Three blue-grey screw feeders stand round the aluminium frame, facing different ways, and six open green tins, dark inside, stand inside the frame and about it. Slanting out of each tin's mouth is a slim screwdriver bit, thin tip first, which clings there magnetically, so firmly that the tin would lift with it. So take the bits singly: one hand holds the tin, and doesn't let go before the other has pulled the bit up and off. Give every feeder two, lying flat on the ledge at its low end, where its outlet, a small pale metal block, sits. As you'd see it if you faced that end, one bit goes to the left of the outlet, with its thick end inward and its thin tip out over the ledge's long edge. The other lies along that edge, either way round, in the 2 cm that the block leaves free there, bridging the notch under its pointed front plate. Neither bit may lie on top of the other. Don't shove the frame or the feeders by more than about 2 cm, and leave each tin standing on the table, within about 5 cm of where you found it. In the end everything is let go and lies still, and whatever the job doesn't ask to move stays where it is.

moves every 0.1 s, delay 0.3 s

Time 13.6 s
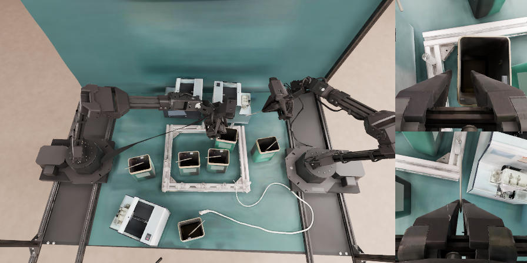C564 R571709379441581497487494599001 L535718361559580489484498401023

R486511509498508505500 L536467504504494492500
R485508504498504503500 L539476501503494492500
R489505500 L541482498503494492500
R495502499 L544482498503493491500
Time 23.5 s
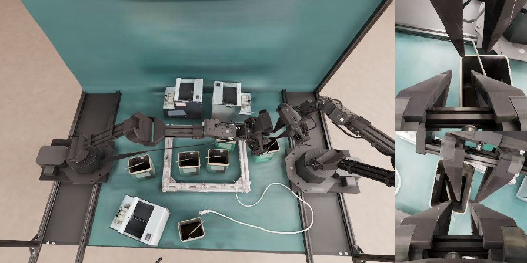C564 R579704347454588485461495592018 L578717351582555514517499401018

R513500498514488488500 L499502504
R509497503516488489500 L499500504
R504494508518490492500 L499503502
R501492509519490494500 L499505504
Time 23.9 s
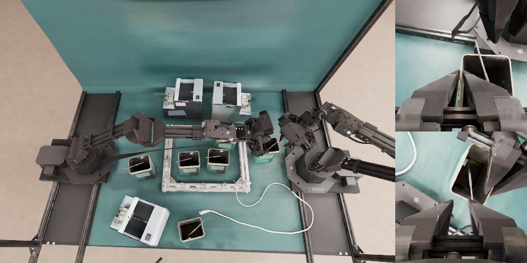C564 R584705340469594488447494585018 L578717351582555515517500402003

R499492511520490498500 L499504503
R497493512520490500500 L499505503
R495494512520490503500 L499504503
R495498512520490504500 L499504503
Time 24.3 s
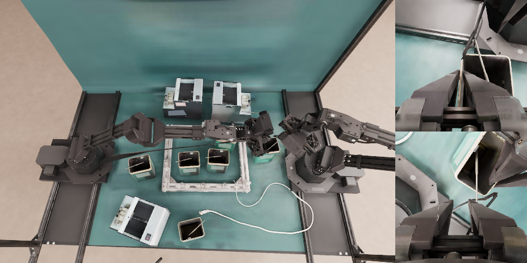C564 R588705341484598506434485573018 L578717350582555515517500402003

R495502510515493504500 L499504503
R494504508510495503500 L499504503
R494505508507497502500 L499504502
R495506507506498502500 L499504503
